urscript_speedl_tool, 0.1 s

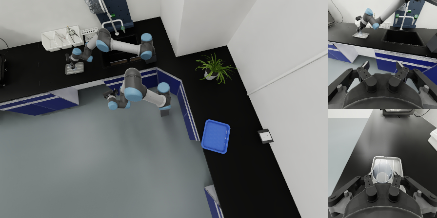R -1146 1384 888, -68 71 -19, -26 0 97, 55. L -563 1238 496, -38 57 72, 89 0 46, 85. Camera 1468, 0 97 24, 100 0 0

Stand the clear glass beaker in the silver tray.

speedl(in_tool([-0.021, 0.003, 0.025, 0.00, 0.00, 0.00]), a=5) # right
rq_move(211) # right
speedl(in_tool([0.000, 0.000, 0.000, 0.00, 0.00, 0.00]), a=5) # left
rq_move(1) # left
